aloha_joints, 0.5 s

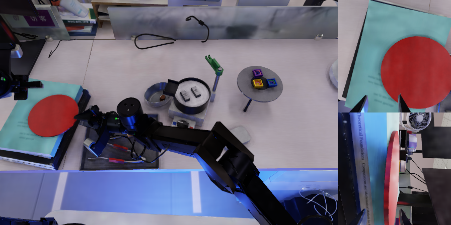R joints 52 146 101 39 -30 -94, 330 291 100, 11 99 -11, 1 11 99, 31. L joints 17 84 90 -68 -5 9, 325 411 236, 37 20 -91, 17 -97 -15, 29. Camera -2 9 722, 51 2 -86, 4 -100 0
[0.297, 1.472, 1.572, -1.195, -0.095, 0.158, 0.33, 0.913, 2.551, 1.764, 0.673, -0.515, -1.638, 0.35]

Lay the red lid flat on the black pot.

[0.297, 1.471, 1.573, -1.196, -0.095, 0.158, 0.34, 0.918, 2.593, 1.853, 0.638, -0.506, -1.636, 0.33]
